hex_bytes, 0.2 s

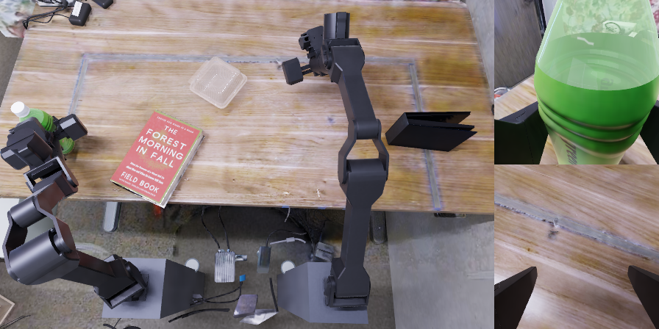R 176 781 592, -18 80 57, 93 -5 35, 85. L -522 773 391, -50 35 79, 84 0 54, 59. Camera 882, 0 94 35, 100 0 0

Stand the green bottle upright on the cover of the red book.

80080080080080080002A9127FF78E8008008005D0
